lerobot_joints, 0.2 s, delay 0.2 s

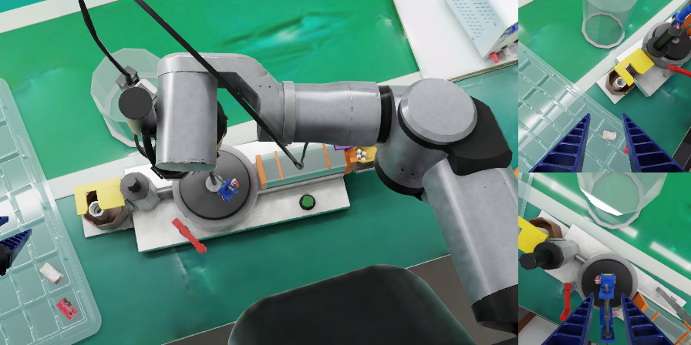R joints -86 -21 62 -78 -70 89 -47, 404 45 180, 16 9 -98, 51 -86 0, 36. L joints -5 59 12 -98 90 77 129, 376 331 172, 36 -53 -77, -69 -70 16, 43. Camera 138 21 1119, 22 -7 -97, -29 -96 0
{"right_j1.pos": -86.3, "right_j2.pos": -21.0, "right_j3.pos": 61.8, "right_j4.pos": -78.4, "right_j5.pos": -69.6, "right_j6.pos": 89.3, "right_j7.pos": -47.0, "right_grip.pos": 35, "left_j1.pos": -5.1, "left_j2.pos": 58.8, "left_j3.pos": 12.3, "left_j4.pos": -98.3, "left_j5.pos": 89.5, "left_j6.pos": 76.7, "left_j7.pos": 129.2, "left_grip.pos": 42}

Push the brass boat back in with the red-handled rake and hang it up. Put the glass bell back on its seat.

{"right_j1.pos": -87.3, "right_j2.pos": -33.7, "right_j3.pos": 60.4, "right_j4.pos": -101.4, "right_j5.pos": -76.8, "right_j6.pos": 94.5, "right_j7.pos": -32.6, "right_grip.pos": 35, "left_j1.pos": -5.1, "left_j2.pos": 58.8, "left_j3.pos": 12.3, "left_j4.pos": -98.3, "left_j5.pos": 89.5, "left_j6.pos": 76.7, "left_j7.pos": 129.2, "left_grip.pos": 41}
